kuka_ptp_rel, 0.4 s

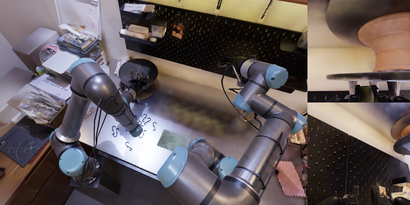R joints 49 -124 126 -133 -40 -42, 479 -328 454, 82 32 -48, -36 93 0, 23. L joints 43 -52 131 -239 -64 -9, 592 98 150, 90 -32 -29, 33 94 0, 18. Camera -192 -24 1038, 56 3 -83, 6 -100 0

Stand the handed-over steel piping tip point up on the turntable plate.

R: PTP_REL {A1 0.02, A2 -0.02, A3 0.03, A4 -0.05, A5 -0.02, A6 -9.85}
R: GRIP(23.0)
L: PTP_REL {A1 -0.04, A2 0.28, A3 0.00, A4 -0.18, A5 0.08, A6 -0.02}
L: GRIP(31.2)
